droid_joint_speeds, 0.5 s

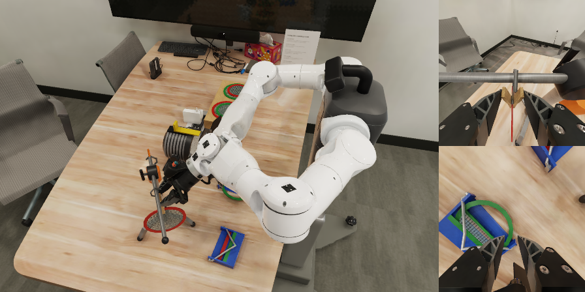R joints -9 -86 -13 -81 4 34 70, 360 89 68, 0 0 -100, 74 67 0, 27. L joints -25 -28 37 -114 -134 -8 72, 510 342 252, 66 42 -63, 54 -84 -1, 36. Camera 182 810 1042, 19 -67 -71, -96 -27 0

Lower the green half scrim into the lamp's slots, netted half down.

[-0.17, 0.00, -0.04, 0.13, -0.02, 0.06, -0.15, 0.66, -0.11, 0.07, -0.05, -0.21, -0.05, 0.00, 0.17, 0.40]
